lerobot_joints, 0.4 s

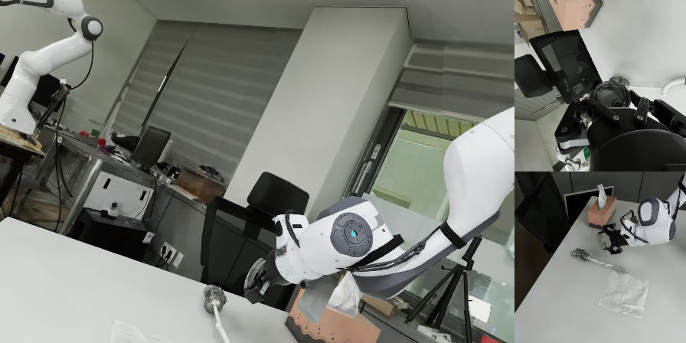R joints -19 49 29 -102 -147 145 67, 755 90 145, 83 -12 -54, -45 42 -79, 83. Camera 60 460 314, 94 -34 7, -33 -83 44
{"j1.pos": -18.5, "j2.pos": 49.4, "j3.pos": 29.5, "j4.pos": -102.1, "j5.pos": -146.7, "j6.pos": 145.1, "j7.pos": 67.3, "grip.pos": 93}

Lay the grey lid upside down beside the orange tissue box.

{"j1.pos": -26.9, "j2.pos": 53.0, "j3.pos": 33.4, "j4.pos": -98.4, "j5.pos": -148.0, "j6.pos": 148.3, "j7.pos": 83.4, "grip.pos": 48}
